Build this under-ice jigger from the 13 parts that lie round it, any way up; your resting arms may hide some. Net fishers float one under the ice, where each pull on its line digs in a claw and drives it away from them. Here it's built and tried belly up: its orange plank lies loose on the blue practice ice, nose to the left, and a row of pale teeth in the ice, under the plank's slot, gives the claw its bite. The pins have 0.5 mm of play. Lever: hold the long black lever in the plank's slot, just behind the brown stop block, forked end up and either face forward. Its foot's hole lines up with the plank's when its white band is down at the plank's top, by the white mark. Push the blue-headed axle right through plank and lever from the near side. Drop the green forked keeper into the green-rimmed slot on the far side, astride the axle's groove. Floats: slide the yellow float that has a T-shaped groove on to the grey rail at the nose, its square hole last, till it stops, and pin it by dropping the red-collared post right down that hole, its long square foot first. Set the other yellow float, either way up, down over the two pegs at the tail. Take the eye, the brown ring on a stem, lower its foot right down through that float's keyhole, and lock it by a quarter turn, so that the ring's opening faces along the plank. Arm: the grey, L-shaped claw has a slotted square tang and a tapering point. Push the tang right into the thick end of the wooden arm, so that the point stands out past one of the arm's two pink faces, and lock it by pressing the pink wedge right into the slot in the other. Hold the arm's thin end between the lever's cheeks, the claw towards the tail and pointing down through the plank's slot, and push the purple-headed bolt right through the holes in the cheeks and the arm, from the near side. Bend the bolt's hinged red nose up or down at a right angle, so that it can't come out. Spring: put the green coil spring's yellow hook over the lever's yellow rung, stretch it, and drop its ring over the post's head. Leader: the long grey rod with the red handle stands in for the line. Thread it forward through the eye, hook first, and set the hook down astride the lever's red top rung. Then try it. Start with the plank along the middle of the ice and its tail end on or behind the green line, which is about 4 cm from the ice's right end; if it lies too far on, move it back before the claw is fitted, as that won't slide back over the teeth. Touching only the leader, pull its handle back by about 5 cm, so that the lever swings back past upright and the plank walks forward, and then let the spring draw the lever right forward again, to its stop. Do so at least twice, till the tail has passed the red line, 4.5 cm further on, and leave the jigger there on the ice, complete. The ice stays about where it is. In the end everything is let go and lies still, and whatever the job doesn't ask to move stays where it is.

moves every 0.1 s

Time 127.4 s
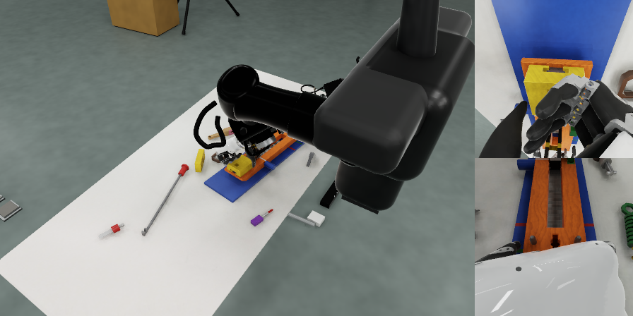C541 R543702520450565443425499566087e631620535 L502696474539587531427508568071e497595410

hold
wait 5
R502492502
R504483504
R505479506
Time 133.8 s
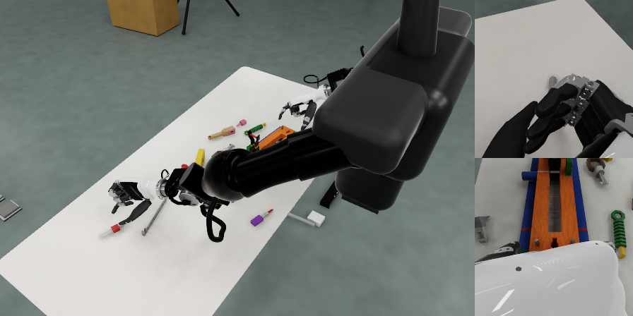C541 R545694523450565443425500566087e633612537 L414697417442571460445502583040e494624381

L500501498
hold
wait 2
L500504500
L499508499
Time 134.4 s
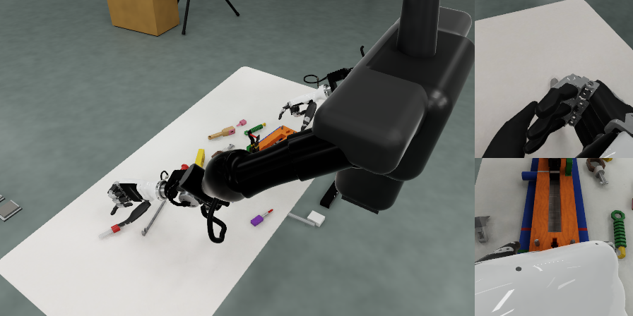C541 R545694523450565443425500566087e633612537 L413698416442571460444502583040e494625381

L499510500
L500509500
L500508501e501501509
L500507500e501500509
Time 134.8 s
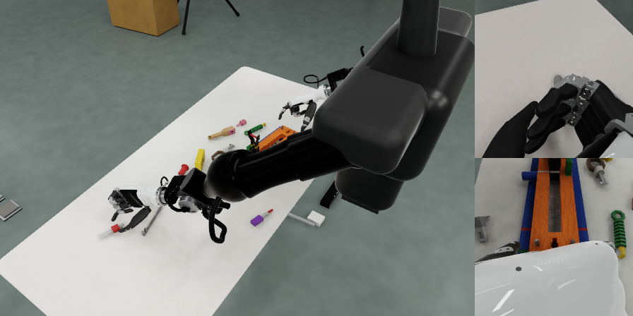C541 R545694523450565443425500566087e633612537 L413702415443571459444503583040e495627384

L498500505
L498501503
L499504501
L500506500
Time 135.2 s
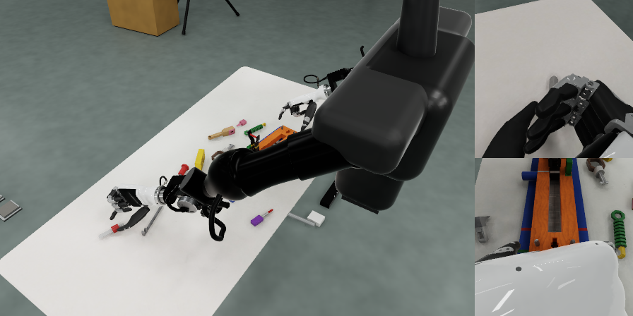C541 R545694523450565443425500566087e633612537 L412702415442571460444502583040e496627385

L500506500
L500505500
L500505500
L501505500
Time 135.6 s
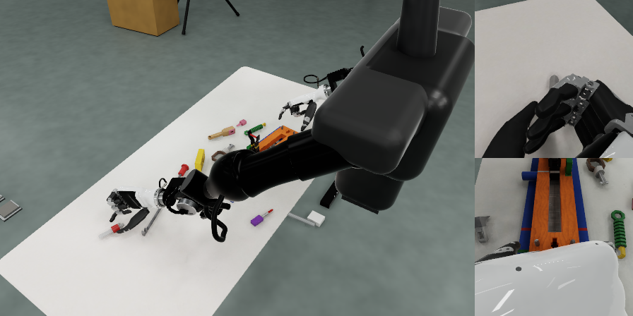C541 R545694523450565443425500566087e633612537 L411704415442571460444502583040e497629386

L501505501
L500505501
L500505500
L500505500
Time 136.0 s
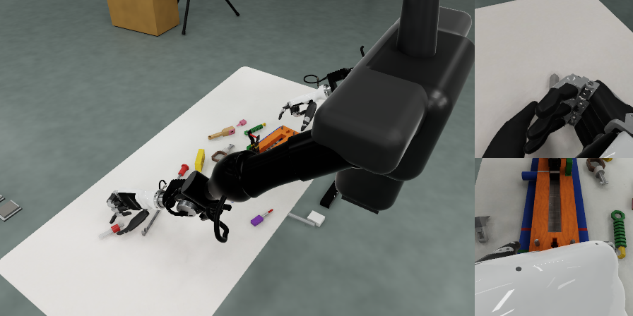C541 R545694523450565443425500566087e633612537 L411705415442571460444502583040e498631387

L500505500
L500504501
L501503501
L501501502
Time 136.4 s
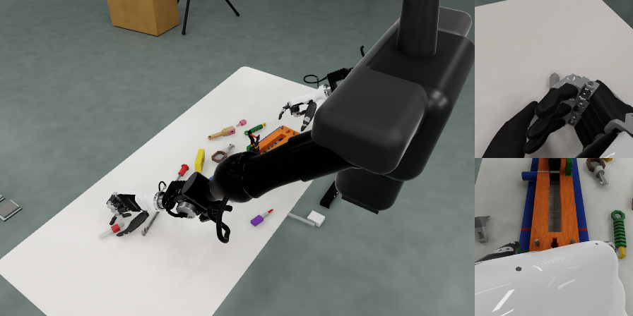C541 R545694523450565443425500566087e633612537 L411707414442571460444502583040e499632388

hold
hold
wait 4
L500500500500500499461
L500500500500500499461
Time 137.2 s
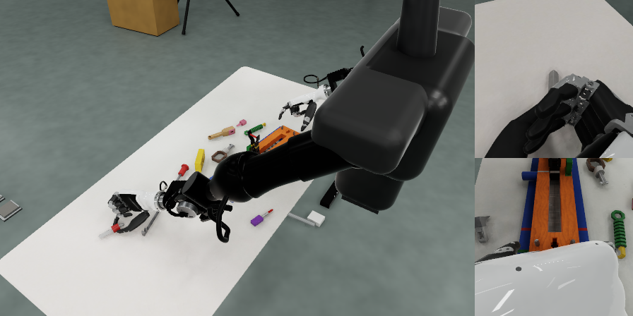C541 R545694523450565443425500566087e633612537 L412707415442571460445502583018e499632388

L499499499500500500487
L499499498500499500487
L499500498500499500487
hold
hold
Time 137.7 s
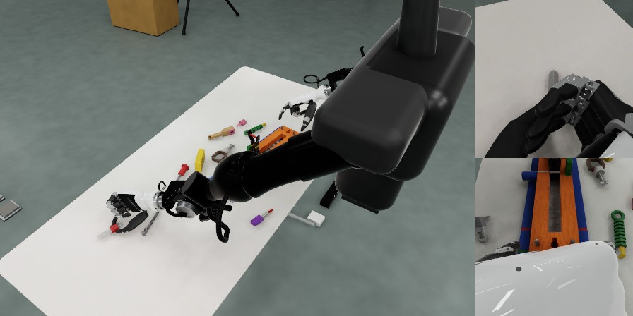C541 R545694523450565443425500566087e633612537 L411706414442571459444502583019e498632388

L501501501
hold
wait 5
L500488500
L500475500
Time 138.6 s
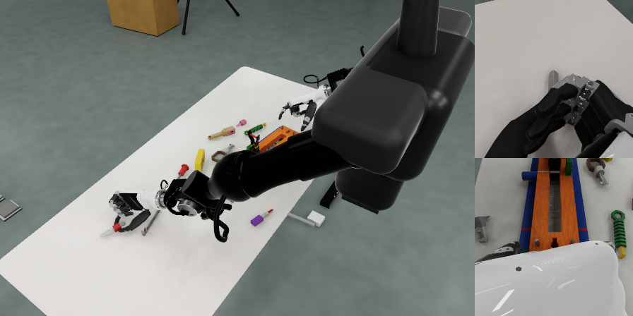C541 R545694523450565443425500566087e633612537 L413705416443572460445503583019e497629386

L496454498
L495443496
L493460496
L493482496
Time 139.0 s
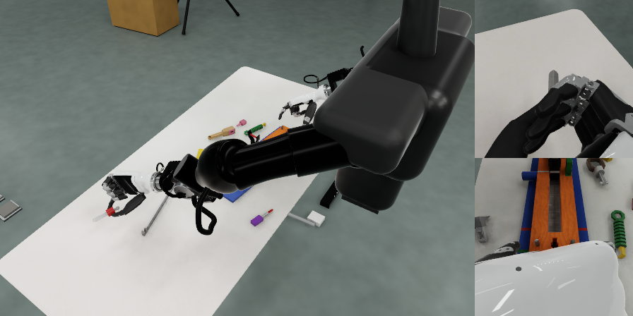C541 R545694523450565443425500566087e633612537 L412690415443571460445502583019e491616379

L498497498
L499498498
L499499498
hold
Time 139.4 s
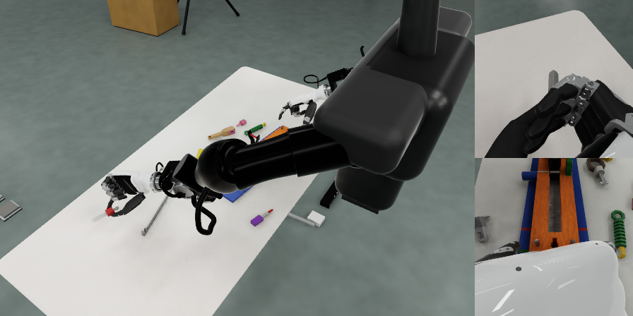C541 R545694523450565443425500566087e633612537 L411689415443571460444502583019e491616379

hold
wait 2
L501501501501500499490e500499500
L504505505502500494490e499495502
L510509512504501488490e498490504
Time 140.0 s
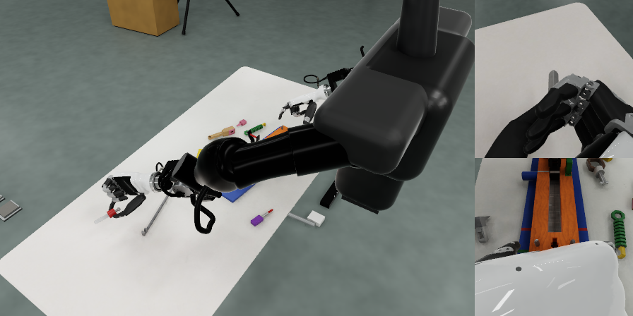C541 R545694523450565443425500566087e633612537 L413692416448576461444505583019e491614379

L515509520506502484490e497486506
L520508526508502480490e496482508
L526504533509503477490e496478509
L533497541511505475490e497475510
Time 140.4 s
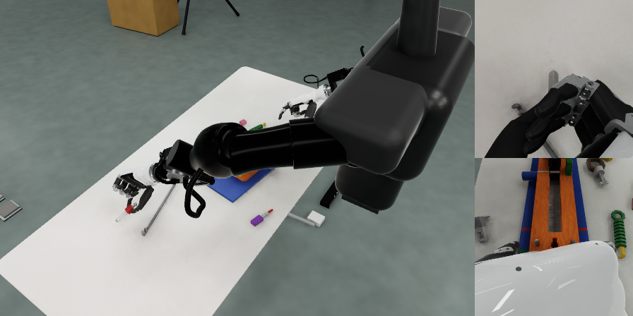C541 R545694523450565443425500566087e633612537 L424697426475593471449513585019e489607382

L538489546513507475490e498473510
L541480549514509476490e499472509
L542472550515510478490e500472508
L541465547515510480490e501473508
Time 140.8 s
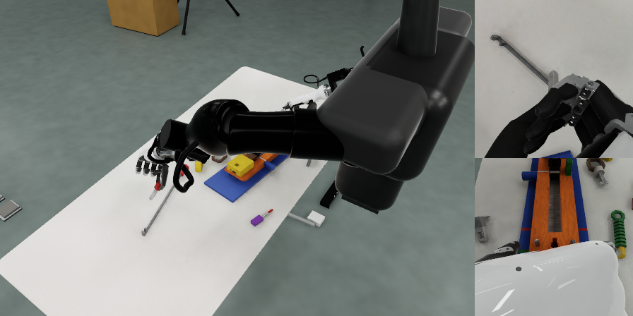C541 R545694523450565443425500566087e633612537 L442690444509599492464511593019e489597385

L539460543514511483490e502475506
L534459538513511486490e503478505
L528464529511509489490e503481504
L520471521508507493490e503486503
